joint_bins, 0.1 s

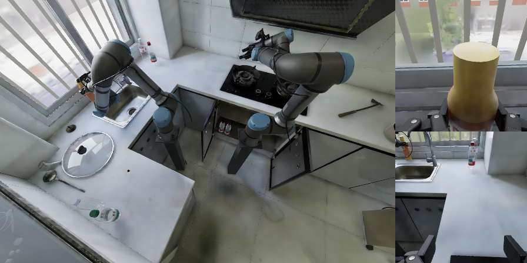R joints -87 -88 -116 -39 142 -56, 506 -202 329, 25 81 -53, 95 -30 -1, 87. L joints -6 -123 -115 30 77 7, 272 998 164, 34 84 -42, 93 -38 0, 57. Camera -562 7 977, 52 7 -85, 8 -100 -3

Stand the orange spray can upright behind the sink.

128 128 128 128 128 128 254 128 128 128 129 128 128 51
